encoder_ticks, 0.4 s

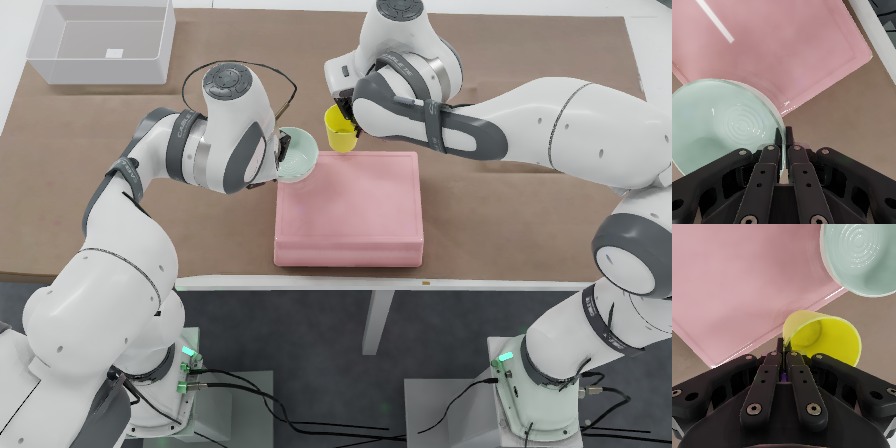R joints 29 -6 13 -121 5 124 -109, 395 -17 199, 6 13 -99, 51 85 14, 3. L joints -4 -45 -36 -150 -28 120 107, 305 154 175, 16 -8 -98, -79 59 -17, 6. Camera -276 30 1121, 45 0 -89, 1 -100 1
2376,1975,2198,668,2107,3455,813,3,2000,1538,1634,337,1728,3414,3270,6

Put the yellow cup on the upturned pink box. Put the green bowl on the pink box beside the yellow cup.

2384,1802,2179,513,2153,3434,675,0,1949,1536,1618,361,1701,3397,3263,0
